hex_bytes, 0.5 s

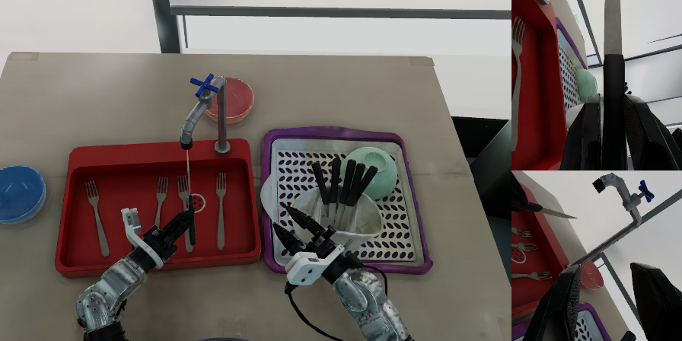R 87 679 323, -70 -3 71, 44 -81 39, 37. L -86 751 363, 63 0 78, 18 -97 -14, 16. Camera 885, 5 85 53, 100 -6 0

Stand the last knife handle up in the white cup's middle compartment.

8CA62791F802A9B4488A77EB83381275E80D7BFFFF
